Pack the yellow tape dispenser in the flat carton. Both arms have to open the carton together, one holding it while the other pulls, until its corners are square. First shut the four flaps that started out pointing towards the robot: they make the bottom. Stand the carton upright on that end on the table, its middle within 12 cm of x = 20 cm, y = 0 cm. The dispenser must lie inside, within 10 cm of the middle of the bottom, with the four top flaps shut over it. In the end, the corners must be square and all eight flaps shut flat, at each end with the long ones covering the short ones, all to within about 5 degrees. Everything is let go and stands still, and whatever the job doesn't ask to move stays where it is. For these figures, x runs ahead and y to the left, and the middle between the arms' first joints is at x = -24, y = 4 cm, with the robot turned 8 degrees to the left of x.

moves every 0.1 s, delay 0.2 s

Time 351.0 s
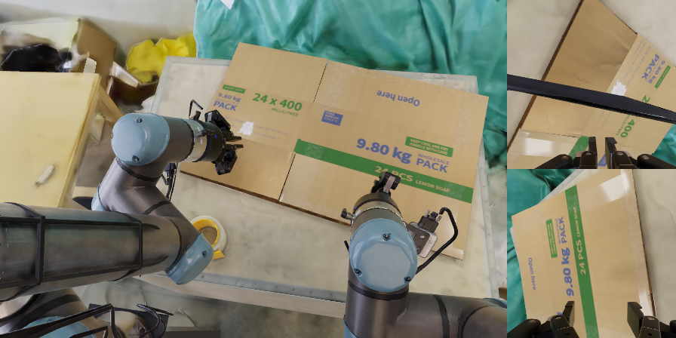C566 R543680310520583552458555428060 L478683345537584539486463592013

R489570498499493495500 L527546503503516504495
R493573499500495497500 L517529502502510502500
R496568500500497498500 L509516501501505501500
R498562499 L505508500
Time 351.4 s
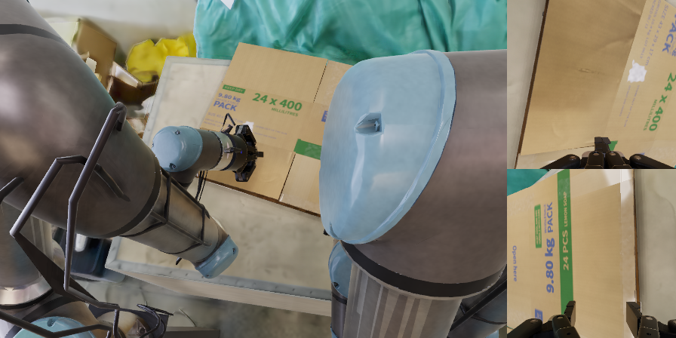C566 R539698310520582553469557424058 L488700346540585535508459591001

R499545499 L502504500
R500530499 L502502500
R500517499
R500508500
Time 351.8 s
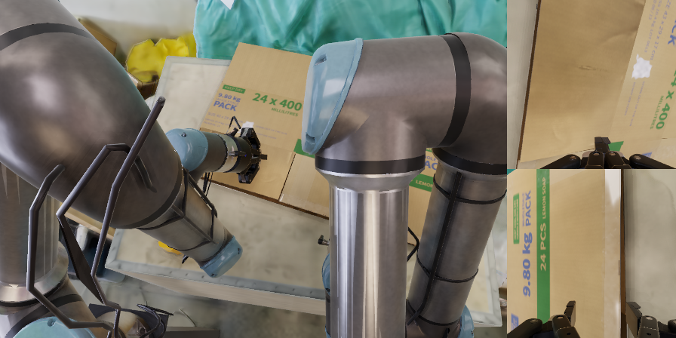C566 R539710310520582553470557423058 L489702346540585535510459590001

R500504500
hold
hold
hold
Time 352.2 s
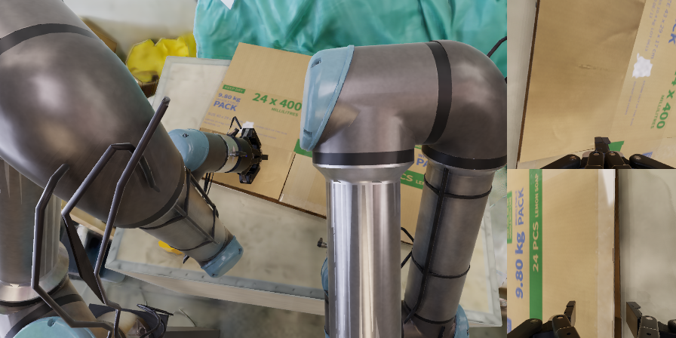C566 R539713310520582553470557423058 L489703346541585534510458590001

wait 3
R500500500
R500501501
R501502501
R501503501
R501504501
R501504501
R501504502
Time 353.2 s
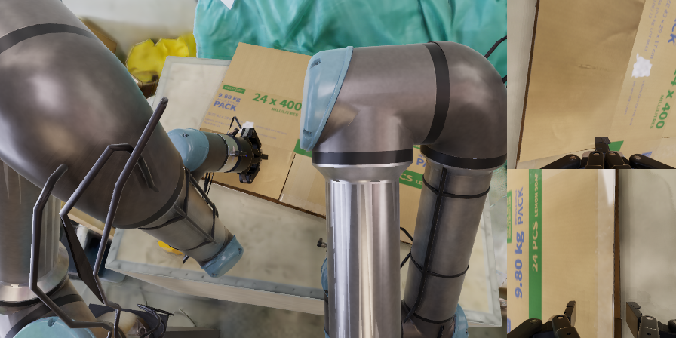C566 R539714310521582553471557423058 L489702346541585535510458590001

R501504502
R501504502
R501504502
R501504501
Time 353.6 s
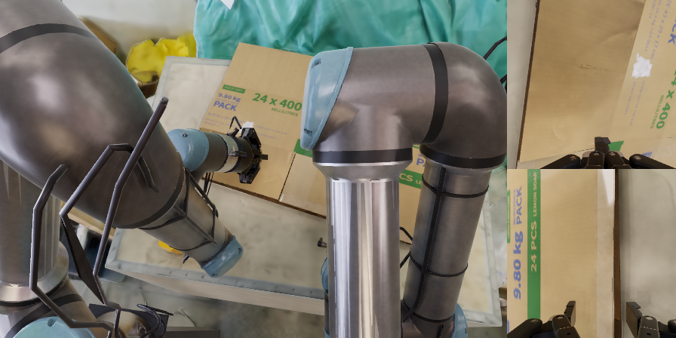C566 R539715310521582553471557423058 L489702346541585535510458590001

R501504501
R501504501
R501504502
R501503502
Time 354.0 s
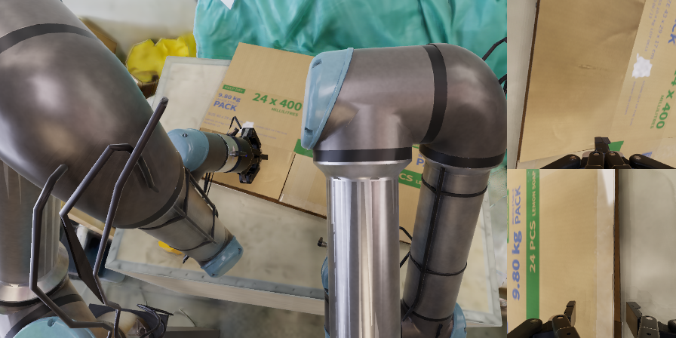C566 R539716310521582553471557423058 L489702346541585535510458590001

R501504502
R501504501
R501504500
R501504500
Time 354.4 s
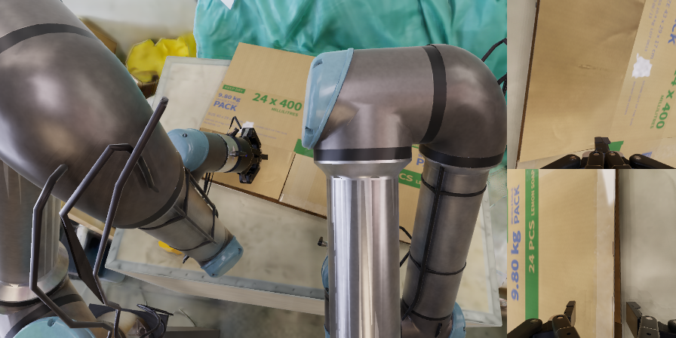C566 R539716311521582553471557423058 L489702346541585535510458590001

R500503500
R500504500
R500504500
R500504500
